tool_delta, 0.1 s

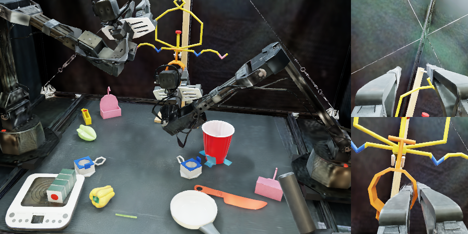R 40 373 1015, 17 -49 86, 94 -19 -29, 4. L -96 158 957, 17 -57 80, 86 -31 -40, 36. Camera 618, 2 47 88, 100 -4 0

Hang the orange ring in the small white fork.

R490496498499500498496 L500500500500500500501
